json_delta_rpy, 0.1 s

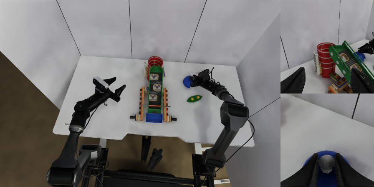R 523 -260 73, 73 47 -50, 54 -84 0, 20. L 294 184 299, 79 -59 -16, -60 -80 -1, 59. Camera -149 49 993, 49 3 -87, 7 -100 1

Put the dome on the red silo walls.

{"right": {"position": {"x": 1.6, "y": 1.5, "z": 11.7}, "rotation": {"roll": 0.0, "pitch": -0.3, "yaw": -0.3}, "grip": 0.00}, "left": {"grip": 0.60}}
